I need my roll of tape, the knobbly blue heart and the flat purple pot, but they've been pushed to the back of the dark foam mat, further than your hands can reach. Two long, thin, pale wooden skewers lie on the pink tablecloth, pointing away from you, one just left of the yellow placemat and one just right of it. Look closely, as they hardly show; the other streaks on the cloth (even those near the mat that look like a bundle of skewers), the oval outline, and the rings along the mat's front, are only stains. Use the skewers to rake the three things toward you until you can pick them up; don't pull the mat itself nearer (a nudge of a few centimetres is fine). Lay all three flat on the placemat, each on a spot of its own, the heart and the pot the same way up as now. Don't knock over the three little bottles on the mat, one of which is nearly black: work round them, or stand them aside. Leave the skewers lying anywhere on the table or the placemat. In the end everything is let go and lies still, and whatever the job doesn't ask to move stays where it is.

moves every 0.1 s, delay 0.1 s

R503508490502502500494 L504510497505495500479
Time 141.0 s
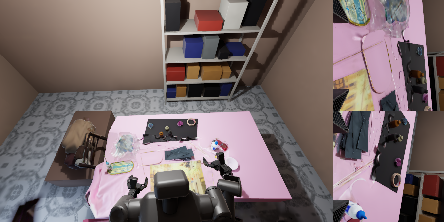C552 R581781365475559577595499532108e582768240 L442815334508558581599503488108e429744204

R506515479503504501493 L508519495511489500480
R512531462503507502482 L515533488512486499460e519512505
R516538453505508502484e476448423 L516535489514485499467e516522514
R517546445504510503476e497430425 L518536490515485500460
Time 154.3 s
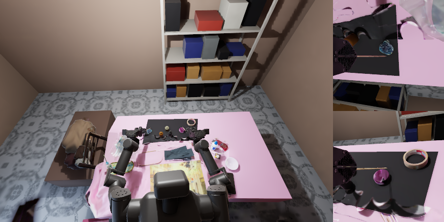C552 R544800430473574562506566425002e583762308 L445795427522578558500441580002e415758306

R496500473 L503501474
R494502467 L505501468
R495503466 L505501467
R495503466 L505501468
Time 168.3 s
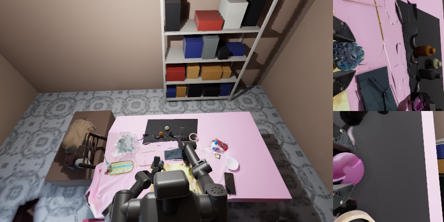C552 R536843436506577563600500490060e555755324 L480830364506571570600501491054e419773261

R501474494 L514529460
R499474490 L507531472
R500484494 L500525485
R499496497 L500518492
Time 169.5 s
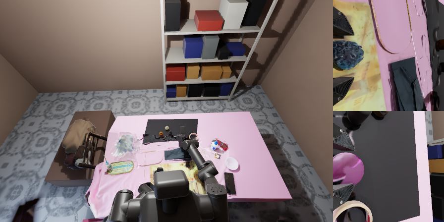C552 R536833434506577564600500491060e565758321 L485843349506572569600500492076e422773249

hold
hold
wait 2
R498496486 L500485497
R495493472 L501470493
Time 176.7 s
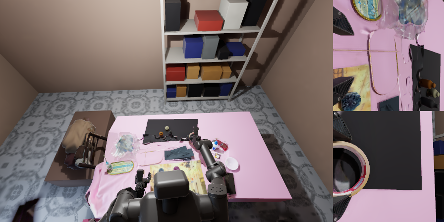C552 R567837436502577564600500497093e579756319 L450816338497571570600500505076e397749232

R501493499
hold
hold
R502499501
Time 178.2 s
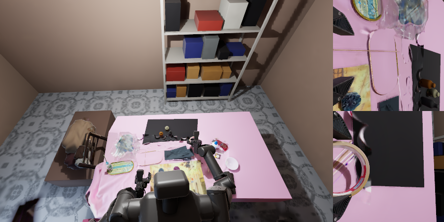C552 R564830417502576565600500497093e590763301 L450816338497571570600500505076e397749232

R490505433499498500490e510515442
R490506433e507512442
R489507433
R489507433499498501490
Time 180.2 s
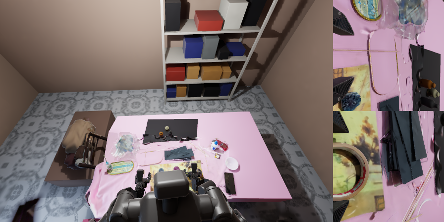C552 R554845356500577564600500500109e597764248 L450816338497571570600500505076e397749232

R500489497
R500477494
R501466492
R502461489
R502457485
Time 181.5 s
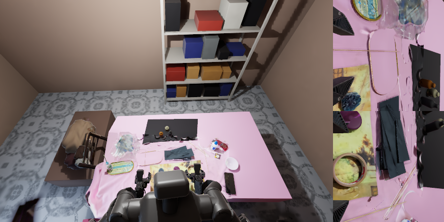C552 R554818346500577564600500500109e602757239 L450816338497571570600500505076e397749232

hold
hold
hold
hold
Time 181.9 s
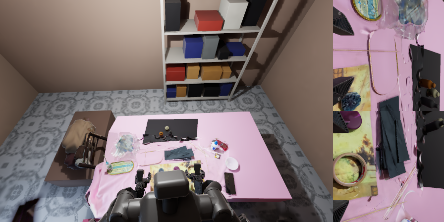C552 R554818346500577564600500500109e602757239 L450816338497571570600500505076e397749232

hold
hold
hold
hold
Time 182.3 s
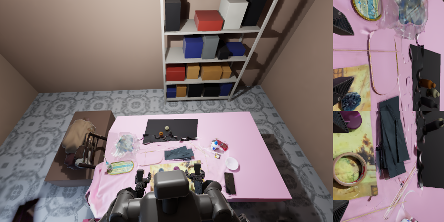C552 R554818346500577564600500500109e602757239 L450816338497571570600500505076e397749232

hold
hold
hold
hold
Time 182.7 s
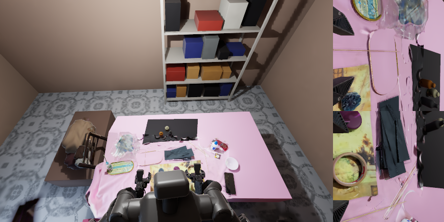C552 R554818346500577564600500500109e602757239 L450816338497571570600500505076e397749232

done
